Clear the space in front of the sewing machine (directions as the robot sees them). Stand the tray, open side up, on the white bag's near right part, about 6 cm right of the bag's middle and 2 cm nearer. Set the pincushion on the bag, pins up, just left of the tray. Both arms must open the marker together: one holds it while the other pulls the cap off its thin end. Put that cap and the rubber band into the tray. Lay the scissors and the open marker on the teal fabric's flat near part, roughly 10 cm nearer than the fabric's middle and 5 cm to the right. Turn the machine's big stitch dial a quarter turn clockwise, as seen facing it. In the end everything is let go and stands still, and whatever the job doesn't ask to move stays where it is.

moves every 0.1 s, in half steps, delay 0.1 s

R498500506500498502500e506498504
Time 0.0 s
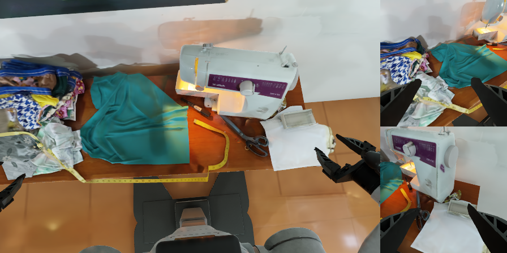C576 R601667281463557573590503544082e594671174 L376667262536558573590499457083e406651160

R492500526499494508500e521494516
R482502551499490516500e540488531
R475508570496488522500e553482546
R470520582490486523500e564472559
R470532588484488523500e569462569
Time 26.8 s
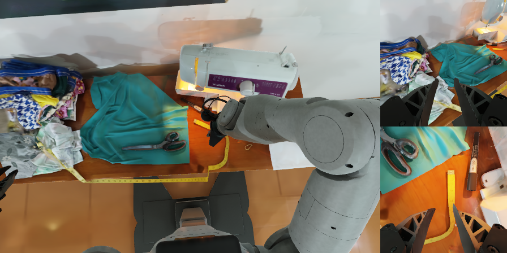C576 R527714301482598513551498586035e561579266 L376667262536558573590499457030e405642156

R658482419487580491500e572462445
R621488412486568493500e562472450
R578494421488552495500e547482459
R542496449492530497500e528490476
R516498477496510500500e511496489
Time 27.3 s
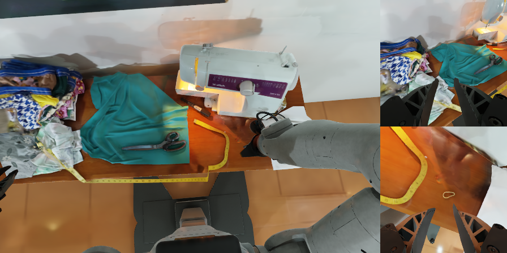C576 R559711283496600509591500541035e576571254 L376667262536558573590499457030e405642156

R504500496
hold
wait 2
R496506506502506502500e506508506
R478522521508518507500e523528520
R461542539511532511500e541556537
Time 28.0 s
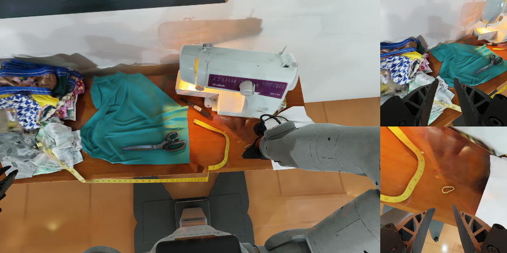C576 R559712282496599510594500534035e579573254 L376667262536558573590499457030e405642156

R461556541511548511500e557580544
R480564533507562509500e563594541
R501566510500570504500e564600529
R521562489494570498500e557594516
R526550476490560495500e546576507
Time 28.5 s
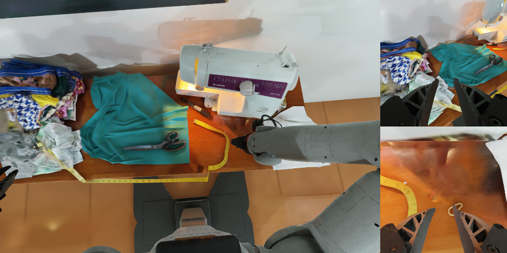C576 R557726289500598518598503482035e593591262 L376667262536558573590499457030e405642156

R520532477490538495500e528548502
R507512490496514498500e510520501
hold
hold
hold
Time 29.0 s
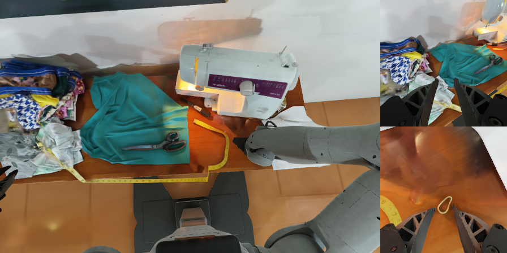C576 R560732286506599512592499460035e598601263 L376667262536558573590499457030e405642156

hold
R500502500500500502466
R500502500500500502466
R500502502500500500480
R498502502502500500484
R498502502502500500484
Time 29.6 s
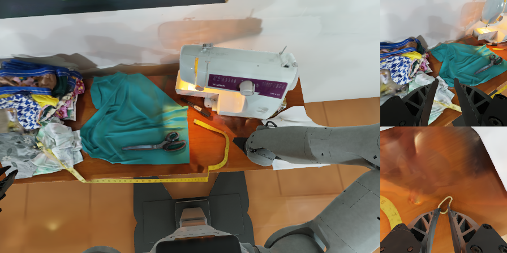C576 R560732286506599512592500460017e599601263 L376667262536558573590499457030e405642156

R498502500500500500484
R502492496500494500490
R507480492500490502490
R511474491500490500490e541500461
R511474491502490500490e547506457
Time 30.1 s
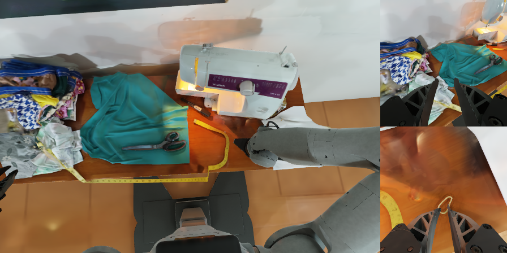C576 R561729285505599512593499465017e600599261 L376667262536558573590499457030e405642156

R503474490502492502490
R509472491500492500490
R511472491500490500490
R509478493500492500490e529502464
R509478493500492500490e531506464
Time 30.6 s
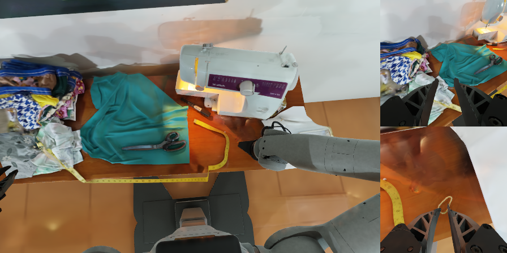C576 R563723282504599513596500473017e608597252 L376667262536558573590499457030e405642156

R505476492502490502490
R509474491502490500490
R511474489500492500490
R511472493500490500490
R511472493500490498490
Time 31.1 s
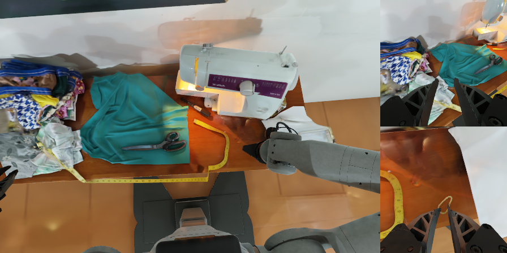C576 R565717280502599513598500481017e613596243 L376667262536558573590499457030e405642156

R509474493502490498490
R509478493502492500490e512494467
R504488494e510500479
hold
hold
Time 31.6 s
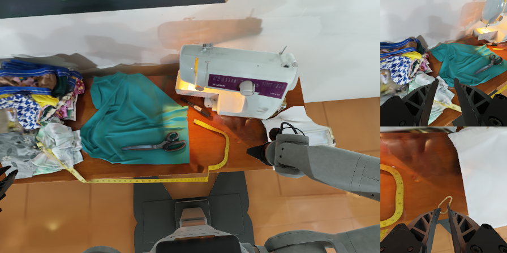C576 R567712278502599514599500487017e615593236 L376667262536558573590499457030e405642156

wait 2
R503500508e500500500
R514498529508498503490e502498494
R528494558516494505490e505494482
R549490572518492503490e508494473
R568484581520490501490e508494467
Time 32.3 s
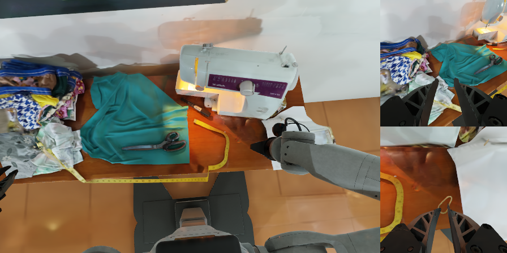C576 R571711286498598521600503492017e616593233 L376667262536558573590499457030e405642156

R587480578520488501490e509494459
R602480563518488499490e511496455
R615482544512488497490e511500453
R621488519504488496490e511502455
R624492499500492494490e509506457
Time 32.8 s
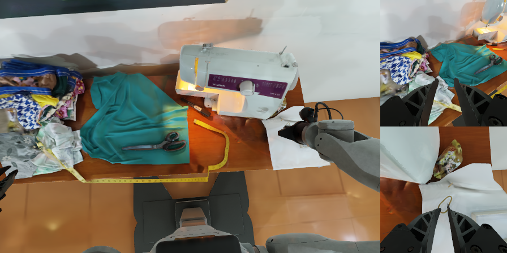C576 R593707301494594534600504507017e618592223 L376667262536558573590499457030e405642156

R618498478494494494490e509508459
R605502467490496495490e509510465
R589504464490500495490e506510470
R566504469492500497490e506508478
R538504479e503506486
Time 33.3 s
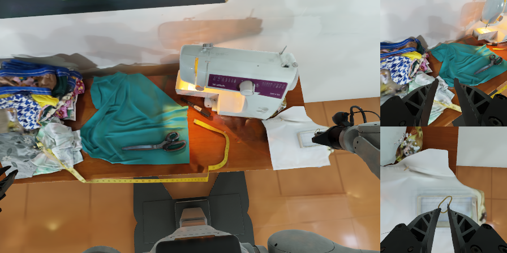C576 R619707294496596527599500513017e620594214 L376667262536558573590499457030e405642156

R517502491e500502494
hold
hold
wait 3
R502520502e506514506
R502560502e517542517
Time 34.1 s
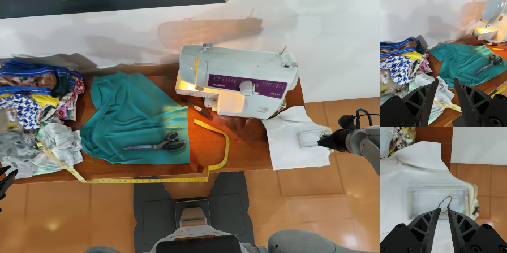C576 R623708292497596526599500513017e621595213 L376667262536558573590499457030e405642156

R498574498e519550519
R498544494e509528511
R502510498
hold
hold
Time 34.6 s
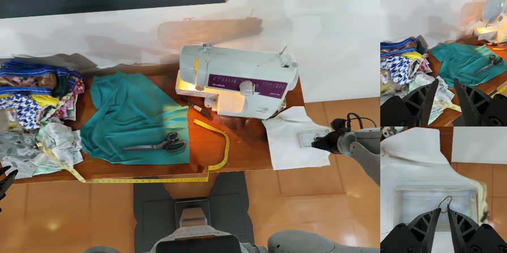C576 R623718292496596526599500513017e623601215 L376667262536558573590499457030e405642156

hold
R500500500498500500516
R500500500498500500516
R498500502500500500513
hold
hold
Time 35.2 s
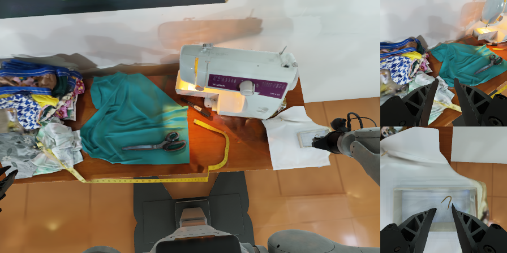C576 R623718292497597526599500513031e623601216 L376667262536558573590499457030e405642156

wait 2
R498488500
R498476500
R502468502
R502468502
R500468502
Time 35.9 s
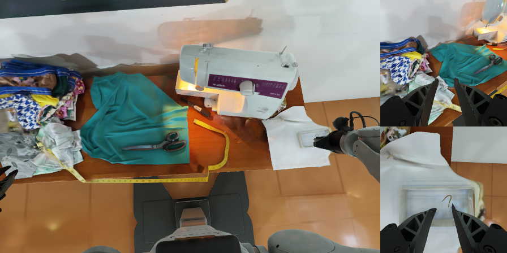C576 R623714292497597525599500513031e622598215 L376667262536558573590499457030e405642156

R500468502
R500468502
R502480502
R500492502
hold
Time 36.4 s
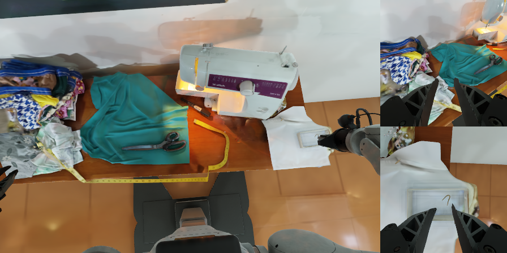C576 R623708292497597525599500513031e621594213 L376667262536558573590499457030e405642156

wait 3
L508500507498502498500e496496504
L528500522497510492500e483488515
L559504540493520485500e468476532
L588510554485528479500e454466549
L612514560480532472500e445458566
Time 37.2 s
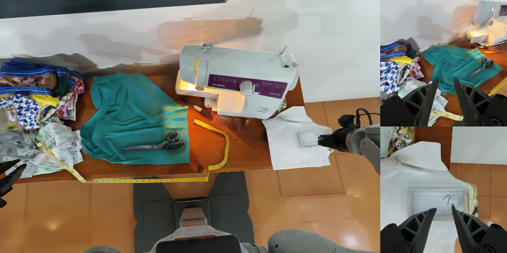C576 R623708292497597525599500513031e621594213 L384667268547557568586490449030e400639161

L632520558474538468500e444454582
L643528548466538466500e447454596
L652532535460538465500e452456607
L651536519458538467500e464462612
L644538506456534469500e474468614
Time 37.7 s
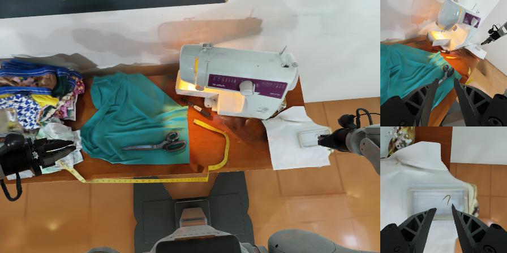C576 R623708292497597525599500513031e621594213 L419671280580550533557451434030e388628183

L631534495456530473500e484474609
L613536486458526477500e493484600
L594532481461520481500e500492584
L567524483471514488500e503492564
L538510495484510495500e503494540
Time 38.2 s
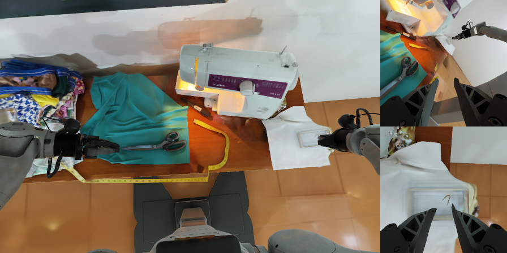C576 R623708292497597525599500513031e621594213 L448679278594535498529420448030e385624206

L514502501494504498500e503500518
hold
hold
hold
hold
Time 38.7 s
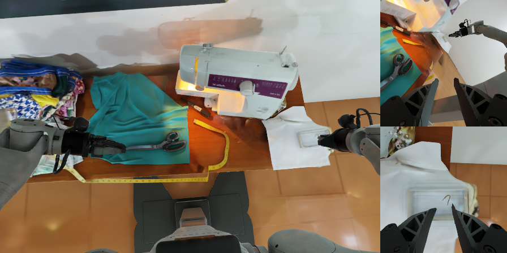C576 R623708292497597525599500513031e621594213 L452679278594533494526417451030e385623211

L502504500500502502500e500500504
L512516505501506508500e503498516
L523532510503512516500e505494536
L533544512504518522500e510490555
L541556517508522529500e517486571
L544564523512528533500e526482584
